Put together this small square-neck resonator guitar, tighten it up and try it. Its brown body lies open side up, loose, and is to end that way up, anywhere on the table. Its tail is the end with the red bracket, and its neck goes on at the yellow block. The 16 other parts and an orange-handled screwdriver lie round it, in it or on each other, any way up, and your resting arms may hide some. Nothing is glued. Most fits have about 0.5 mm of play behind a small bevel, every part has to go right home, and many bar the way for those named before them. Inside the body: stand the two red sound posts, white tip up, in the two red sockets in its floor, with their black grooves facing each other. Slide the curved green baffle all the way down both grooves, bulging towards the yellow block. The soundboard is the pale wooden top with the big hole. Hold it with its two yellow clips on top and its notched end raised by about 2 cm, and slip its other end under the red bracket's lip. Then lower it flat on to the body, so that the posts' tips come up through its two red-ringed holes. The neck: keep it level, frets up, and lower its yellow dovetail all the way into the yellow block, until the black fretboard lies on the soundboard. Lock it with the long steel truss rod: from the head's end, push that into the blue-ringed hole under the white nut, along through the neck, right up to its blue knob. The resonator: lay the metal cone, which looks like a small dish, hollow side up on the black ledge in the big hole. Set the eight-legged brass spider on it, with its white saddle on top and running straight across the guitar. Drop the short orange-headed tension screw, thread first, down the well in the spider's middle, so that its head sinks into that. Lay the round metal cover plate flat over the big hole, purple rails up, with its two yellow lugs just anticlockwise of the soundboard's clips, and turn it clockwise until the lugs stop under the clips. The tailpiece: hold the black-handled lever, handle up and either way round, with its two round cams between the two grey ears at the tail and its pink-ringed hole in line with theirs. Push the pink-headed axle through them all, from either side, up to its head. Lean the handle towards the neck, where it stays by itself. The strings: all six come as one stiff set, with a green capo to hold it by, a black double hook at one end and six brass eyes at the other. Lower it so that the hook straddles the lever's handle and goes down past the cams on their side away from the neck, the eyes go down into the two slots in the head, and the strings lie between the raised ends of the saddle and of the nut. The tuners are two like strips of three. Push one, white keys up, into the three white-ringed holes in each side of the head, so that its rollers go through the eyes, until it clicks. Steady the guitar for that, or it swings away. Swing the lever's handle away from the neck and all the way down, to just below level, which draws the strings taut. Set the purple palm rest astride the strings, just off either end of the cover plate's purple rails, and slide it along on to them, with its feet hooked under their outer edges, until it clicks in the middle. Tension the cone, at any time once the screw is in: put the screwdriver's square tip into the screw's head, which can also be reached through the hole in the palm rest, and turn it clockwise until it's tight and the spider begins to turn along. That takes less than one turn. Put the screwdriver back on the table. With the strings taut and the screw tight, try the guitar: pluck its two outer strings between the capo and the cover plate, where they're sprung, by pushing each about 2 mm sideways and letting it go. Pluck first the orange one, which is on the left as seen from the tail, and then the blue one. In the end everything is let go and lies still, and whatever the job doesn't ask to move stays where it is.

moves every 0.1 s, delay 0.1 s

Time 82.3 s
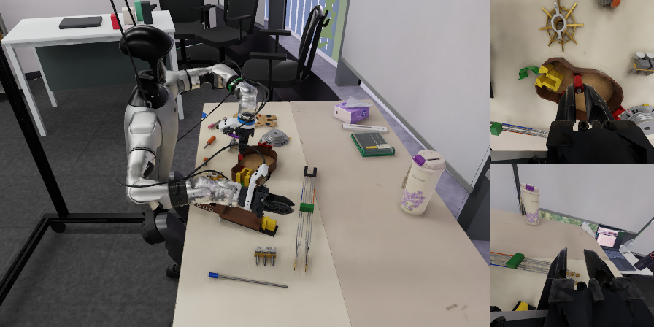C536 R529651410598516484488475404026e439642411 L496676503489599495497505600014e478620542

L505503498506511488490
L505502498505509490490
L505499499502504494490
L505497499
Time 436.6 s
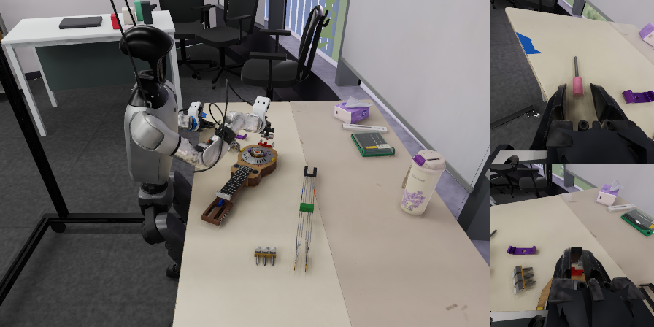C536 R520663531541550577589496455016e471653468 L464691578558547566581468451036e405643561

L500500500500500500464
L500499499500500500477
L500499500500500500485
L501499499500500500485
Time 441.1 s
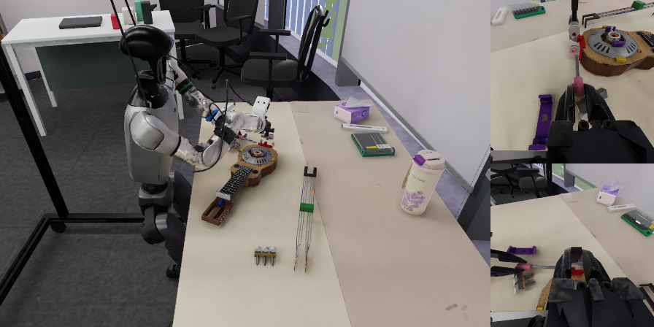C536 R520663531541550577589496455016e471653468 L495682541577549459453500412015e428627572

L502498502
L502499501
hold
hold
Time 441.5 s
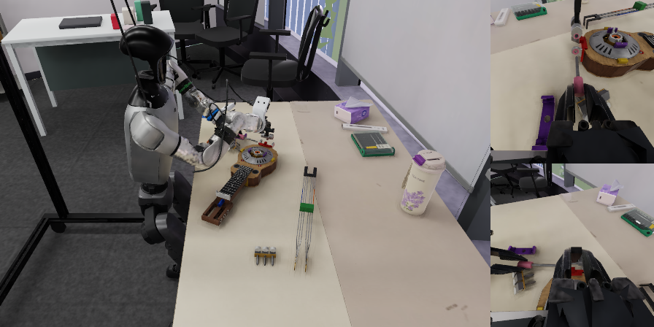C536 R520663531541550577589496455016e471653468 L496682542577549460454500411015e428627572

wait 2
R501503501501500501490
R501506501501500502490
R501506501
R500505501501500502490
R500506502501500503490
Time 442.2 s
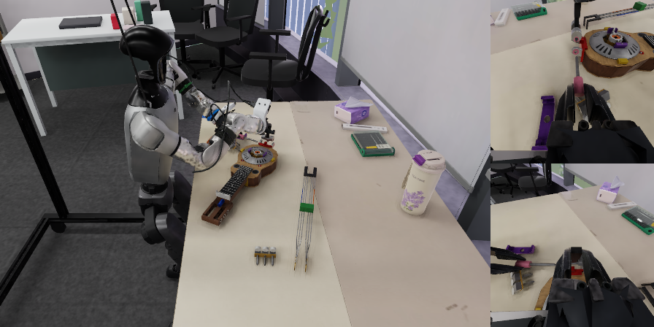C536 R520665531541550576589497455016e471653468 L496682542577549460454500411015e428627572

R499505502
R499502502
R499499502
R499499502
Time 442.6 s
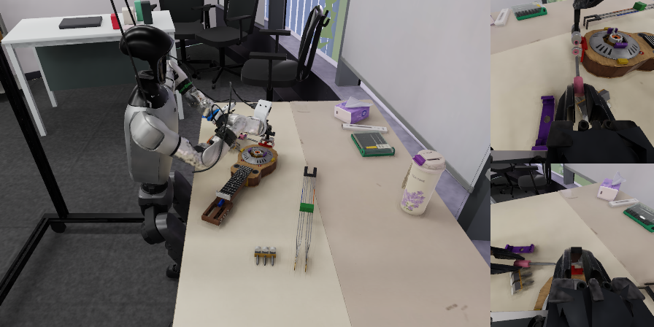C536 R521666531540551576589499454016e471653469 L496682542577549460454500411015e428627572

R499499502
R499499502
R499499502
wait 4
R500501500
R500502500
R499503500
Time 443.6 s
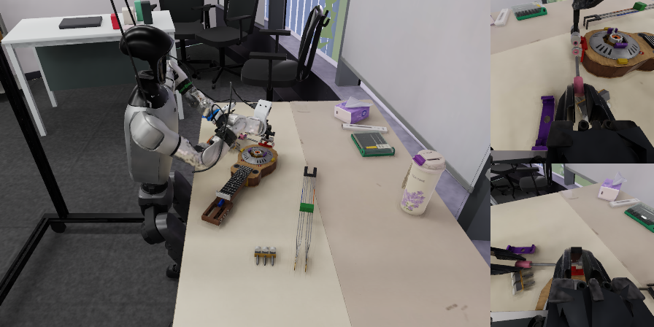C536 R520666531539550577589499455016e470653469 L496682542577549460454500411015e428627572

R499505500
R499506500
R500507500
R500508500
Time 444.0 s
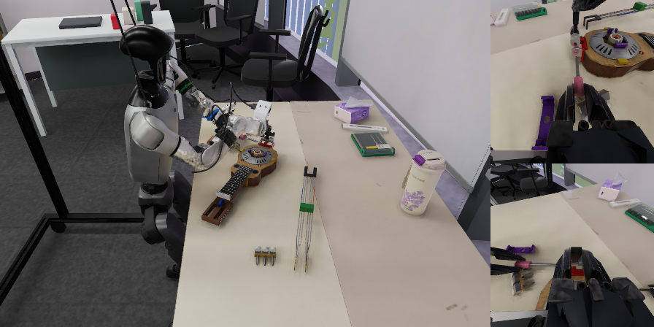C536 R520667531539550577589500455016e470653469 L496682542577549460454500411015e428627572

R500508500
R499508500
R499509499
R499507499
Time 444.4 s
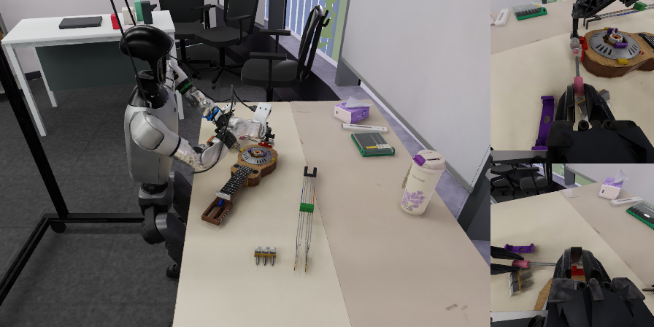C536 R520669531539550577589500455016e470654468 L496682542577549460454500411015e428627572

R500504499
R500503499
R500503499
R500502499
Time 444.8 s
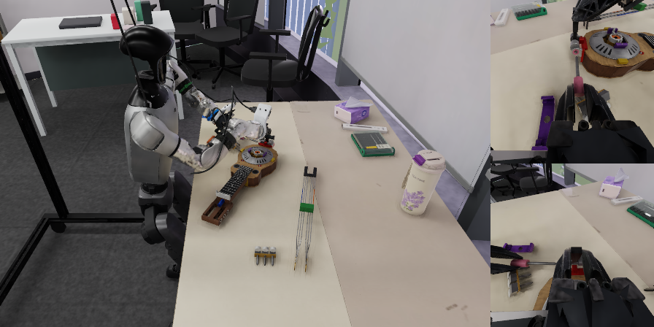C536 R520670531539550577589500455016e469654468 L496682542577549460454500411015e428627572

R500502499
R500502499
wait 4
L501500499500499499490
R500500499 L503500499500499498490
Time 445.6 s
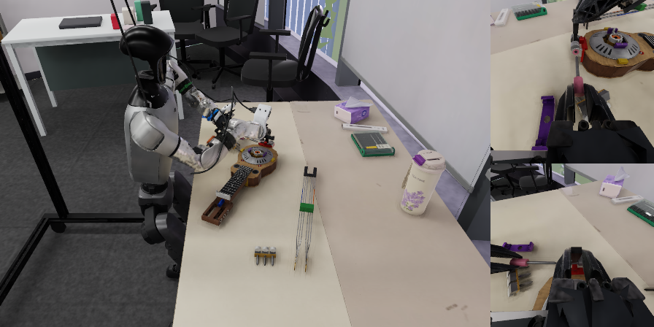C536 R520670531539550577589500455016e469655468 L496682542577549460454500411015e428628572

L505501498499499497490
L504501497
L502502499
hold
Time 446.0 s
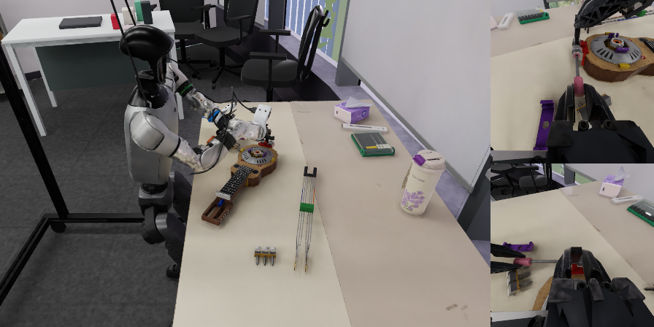C536 R520670531539550577589500455016e469655468 L498681541579546460455500411015e428630572

hold
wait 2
L500502499500500499490
L501502499499500498490
L502501499
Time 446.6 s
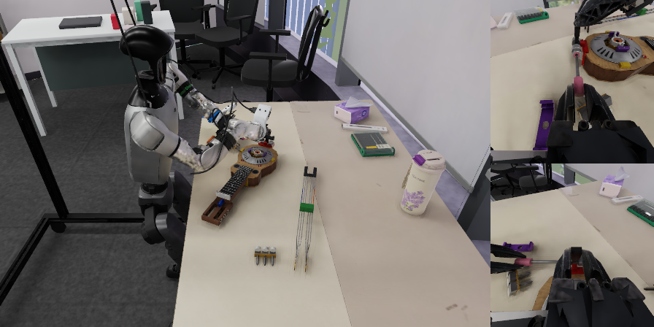C536 R520670531539550577589499455016e469655468 L498682541579546460455500411015e428630572

L503499499
L503499498
L503500497
L502501498
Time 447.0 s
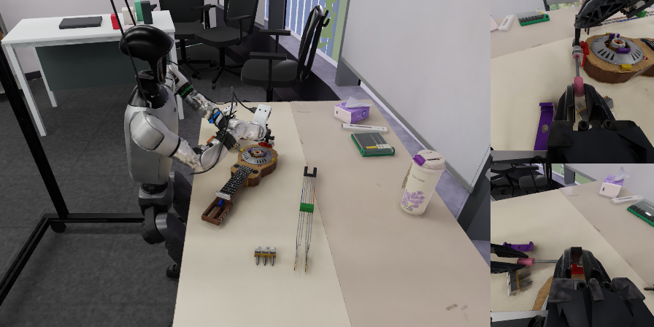C536 R520670531539550577589499455016e469655468 L499682540580544460455500411015e428632571

L502501498
L503501498
L503501498
L504501498
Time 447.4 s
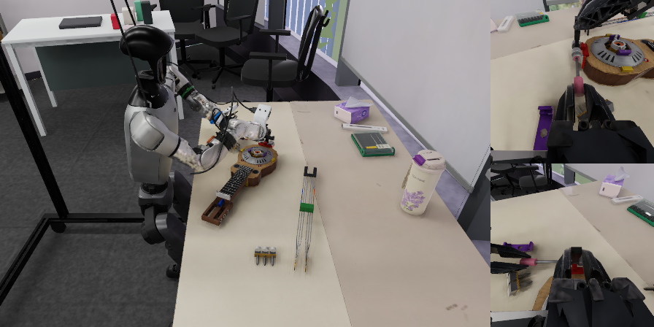C536 R520670531539550577589499455016e469655468 L500682539580544460455500411015e429633571

L505501497
L506501496
L506501496
L505500497
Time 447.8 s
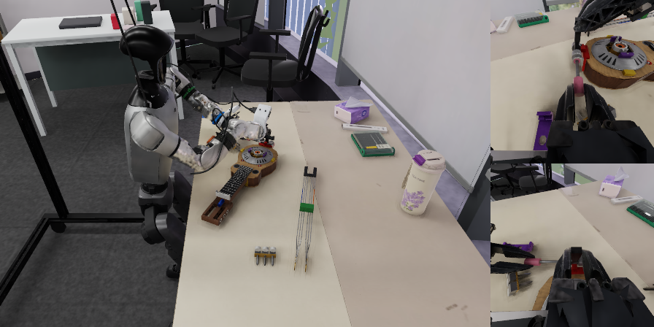C536 R520670531539550577589499455016e469655468 L502682538580544460455501411015e430634571

L506501497
L506500497
L506501497
L506500497
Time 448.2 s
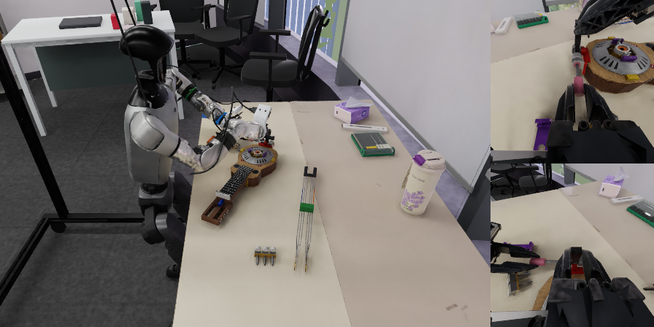C536 R520670531539550577589499455016e469655468 L504682537580544460455501411015e432636571

L507500496
L506500497
L506500496
L506500496
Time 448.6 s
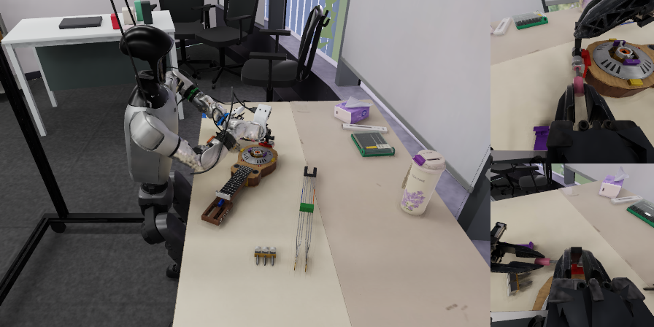C536 R520670531539550577589499455015e469655468 L507682536580545460455501411015e433637570

L506500496
L506500497
L507500496
L507500496
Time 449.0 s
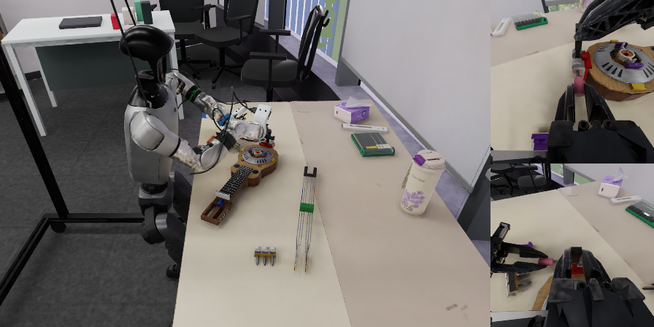C536 R521670531541550576589498454015e469655468 L509682535580545460455501411016e434638570

R498500501 L500500500
R497501502 L500500500
R497501502
R498500501
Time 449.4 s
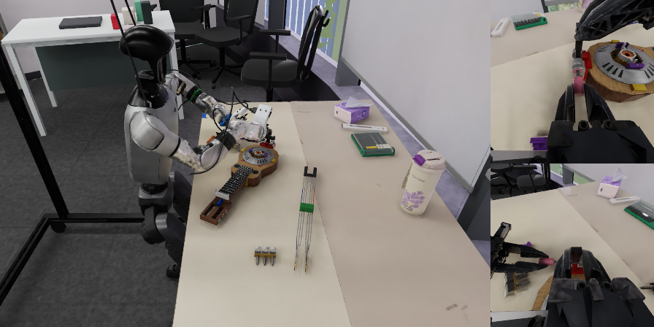C536 R521670530541550576589498454015e469655468 L509682535580545460455501411015e435638570

R498500501
R498500501
R498500501 L501499500500501500490
R498499501501501501490
R498499501 L501498500500502500490
L502498500
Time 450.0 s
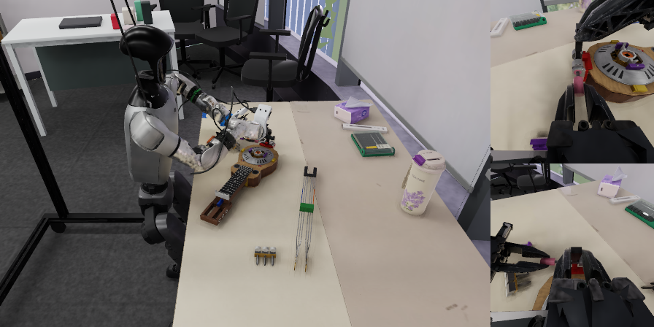C536 R520670531541551576589499453016e469655468 L509682535579545459454501411015e435639570

L503498499
L504498499
L505499498
L506498498
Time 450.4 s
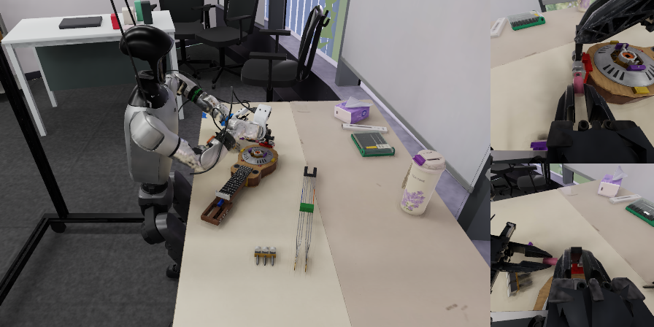C536 R520670531540550576588500453016e469655468 L510682535579545458453501412016e436639570

L506499497
L506499497
L506499497
L505499497
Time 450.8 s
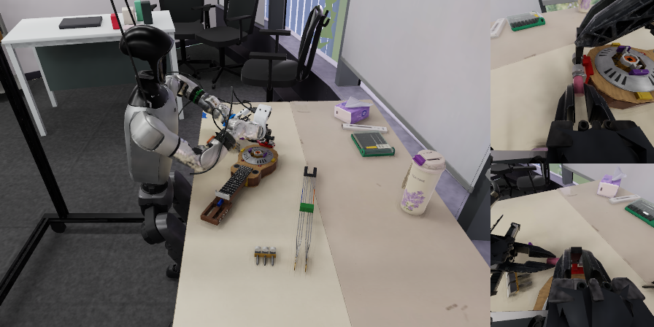C536 R521670531541550576588499453016e469655468 L512682534579545458453501412016e437640569

L504499498
L503498499
R498500502 L502498499
R498500502 L502498499
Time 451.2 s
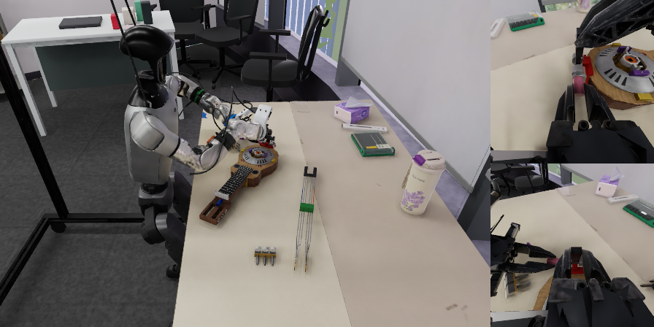C536 R521670530542550576588499452016e469655468 L513682533578546458453501412016e438640569

R498500502 L502498499
R498500502 L502498499
R498500502 L502499499
R498500502 L502498499
R498499502 L502498500500500499514
R498499502 L501498500500500499513
R498500501 L501498500500500499511
R503500498 L501498499
R503499498
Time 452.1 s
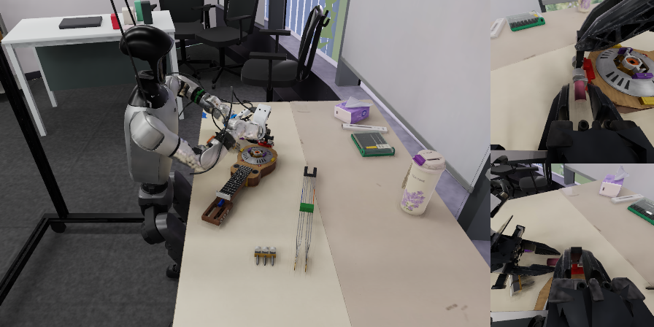C536 R520670531539550577589501454016e469655468 L513682534579546458453501412028e438640569

R503500498 L501498499
R502500498
R502500498
R502500499
R502500499
R502500499
R502500499
R502500499
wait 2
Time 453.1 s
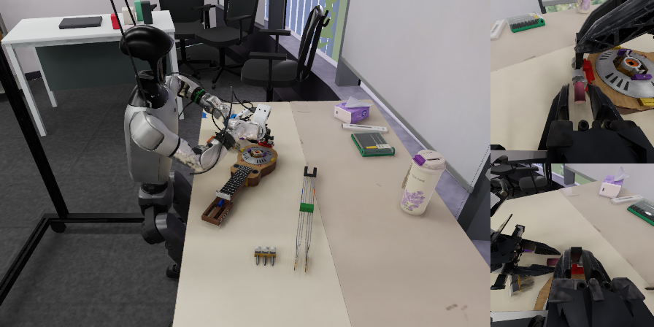C536 R520670531540550577589500454016e469655468 L513682533579545458453501412028e438640569

hold
R500499497504501498490
R498499495508501496490
R497498495512500494490
R497498495512500494490
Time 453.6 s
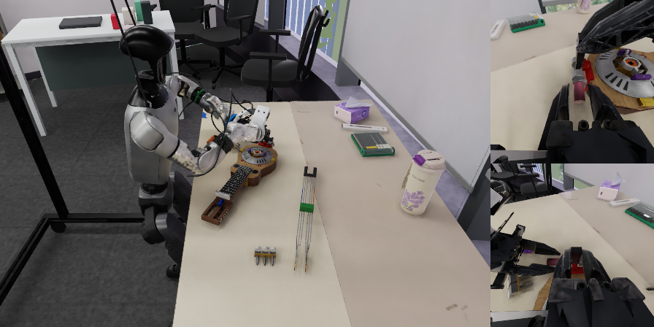C536 R519670530542542580588500453016e466658466 L513682533579545458453501412028e438640569

R497498495513499494490
R497498494513500494490
R497498497509500496490
R499499498504500498490
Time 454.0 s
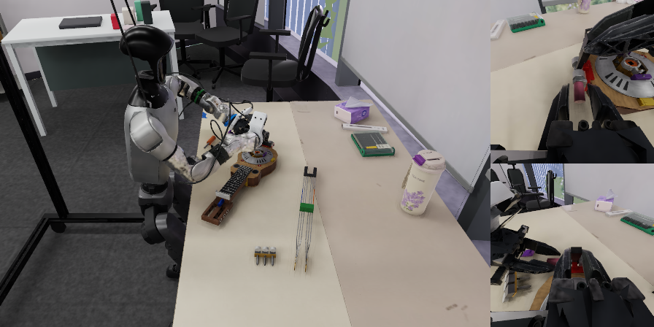C536 R519670528545528585589500453016e462662464 L513682533579545458453501412028e438640569

hold
hold
hold
hold
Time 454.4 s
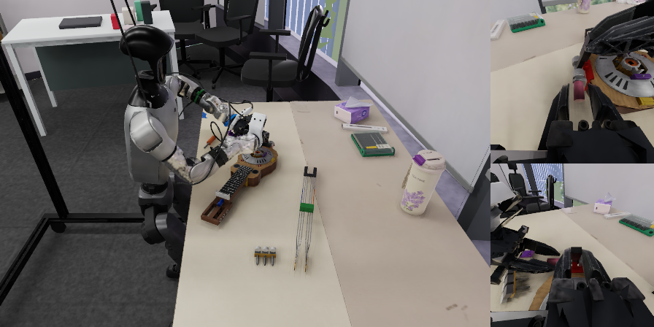C536 R519670528545527585588500453016e462663463 L513682533579545458453501412028e438640569

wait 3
R499500500500499500515
R499500500500500500515
R499500500500500500512
R498499502
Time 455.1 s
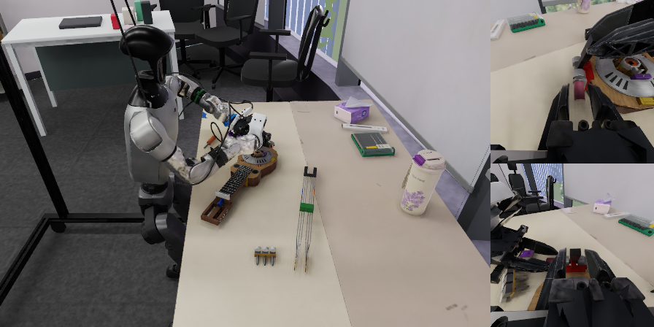C536 R519670528545527585588500453029e462663463 L513682533579545458453501412028e438640569

R498500502
R499500502
hold
hold
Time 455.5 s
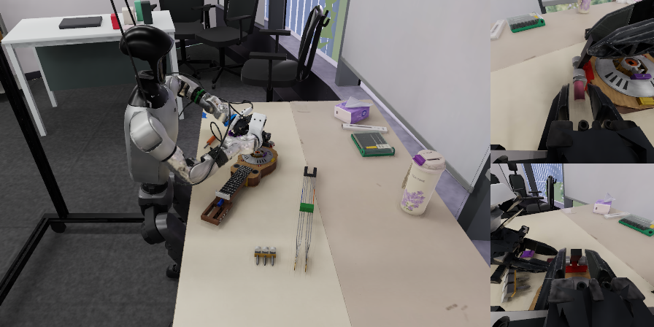C536 R518670528545527585589500453029e461664462 L513682533579545458453501412028e437639569

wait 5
R494497488500499500513 L490494506
R488494476499498499513 L480488513500499500500
R488492473497493496508 L485479521501494497500
R490493478495488494500 L497472522500490494500
